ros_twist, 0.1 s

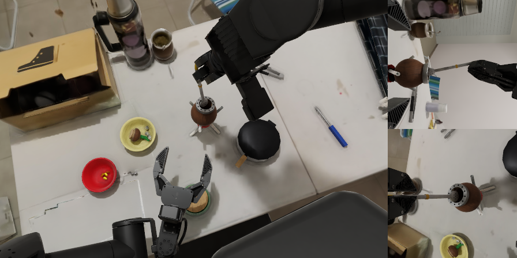R 465 -55 294, 37 10 -92, -26 97 0, 7. L 335 23 182, 87 -50 0, -50 -87 0, 100. Camera 166 63 862, 30 -10 -95, -32 -95 0

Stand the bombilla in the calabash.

right_twist: {linear: {x: -0.015, y: -0.003, z: -0.049}, angular: {x: 0.00, y: 0.00, z: 0.00}}
right_gripper: {position: 0.000}
left_twist: {linear: {x: 0.000, y: 0.000, z: 0.000}, angular: {x: 0.00, y: 0.00, z: 0.00}}
left_gripper: {position: 0.100}
